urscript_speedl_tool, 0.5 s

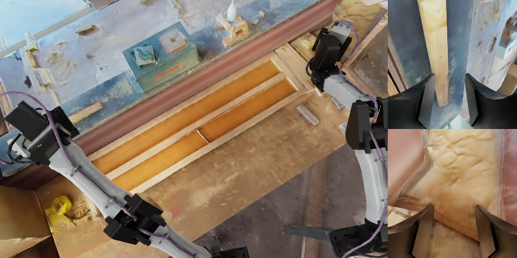R 473 867 651, 56 16 81, 83 -7 -55, 57. L -444 687 284, -50 73 46, -37 -66 65, 42. Camera 899, -7 94 33, 100 8 0

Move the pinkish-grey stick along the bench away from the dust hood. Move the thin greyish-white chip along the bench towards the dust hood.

speedl(in_tool([0.005, -0.034, -0.121, 0.14, -0.04, -0.05]), a=5) # right
rq_move(89) # right
speedl(in_tool([0.010, -0.071, -0.074, 0.03, -0.04, 0.32]), a=5) # left
rq_move(128) # left
